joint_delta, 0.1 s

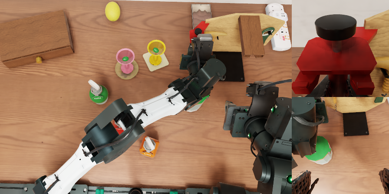R joints -9 46 57 -56 -8 -7, 238 -268 262, 72 1 -70, 2 -100 0, 79. L joints -54 143 108 17 -53 -14, 490 -173 148, 98 3 -17, 3 -100 -1, 16. Camera 47 -26 869, 32 1 -95, 3 -100 0

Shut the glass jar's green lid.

R503504500497502501501 L500486491466516473484
